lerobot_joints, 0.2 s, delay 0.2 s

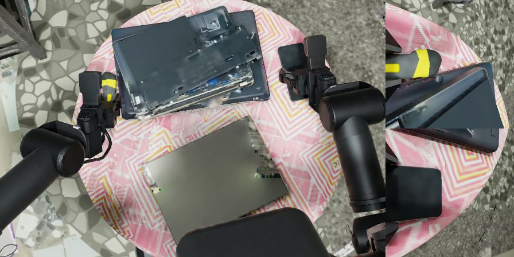R joints -2 -16 -1 -95 -17 57 -2, 461 -311 10, 57 0 -82, 0 -100 0, 75. L joints -46 52 -85 -91 84 15 30, 474 211 30, 58 -16 -80, -23 -97 2, 34. Camera 148 45 1139, 18 -4 -98, -19 -98 0
{"right_j1.pos": -2.4, "right_j2.pos": -15.5, "right_j3.pos": -0.5, "right_j4.pos": -94.6, "right_j5.pos": -17.4, "right_j6.pos": 57.3, "right_j7.pos": -2.0, "right_grip.pos": 70, "left_j1.pos": -46.0, "left_j2.pos": 51.5, "left_j3.pos": -84.6, "left_j4.pos": -90.7, "left_j5.pos": 84.3, "left_j6.pos": 15.2, "left_j7.pos": 29.6, "left_grip.pos": 32}

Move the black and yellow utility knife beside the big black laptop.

{"right_j1.pos": -2.4, "right_j2.pos": -15.5, "right_j3.pos": -0.5, "right_j4.pos": -94.6, "right_j5.pos": -17.4, "right_j6.pos": 57.3, "right_j7.pos": -2.0, "right_grip.pos": 55, "left_j1.pos": -49.7, "left_j2.pos": 54.4, "left_j3.pos": -91.5, "left_j4.pos": -90.3, "left_j5.pos": 89.7, "left_j6.pos": 10.9, "left_j7.pos": 31.3, "left_grip.pos": 13}
